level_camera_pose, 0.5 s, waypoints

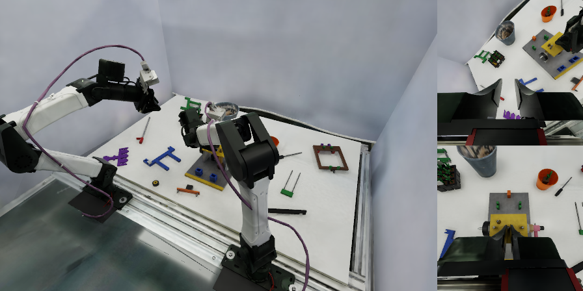R -13 571 711, 41 48 77, 88 0 -47, 7. L -243 426 779, 73 41 55, 42 36 -83, 32. Camera 692, -1 63 77, 100 1 0
R497643428541548577588500453007 L439607445573541555542536417032

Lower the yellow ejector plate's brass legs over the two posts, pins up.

R497645428542549577588500452000 L439607445573541555542536417033
